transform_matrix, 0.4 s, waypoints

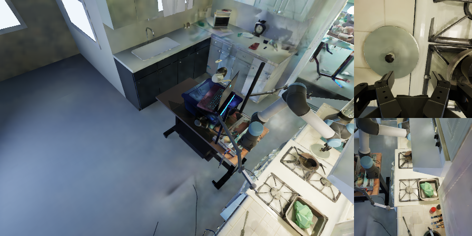R 489 331 126, -3 0 -100, 7 -100 0, 62. Camera 203 -1107 1412, -48 43 -77, 67 75 0
matrix: 0.997 0.069 -0.032 0.489 0.069 -0.998 -0.003 0.331 -0.032 0.001 -0.999 0.126; gripper: 0.062

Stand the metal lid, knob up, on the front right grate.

matrix: 0.998 0.063 -0.012 0.496 0.063 -0.998 -0.001 0.399 -0.012 0.000 -1.000 0.086; gripper: 0.050
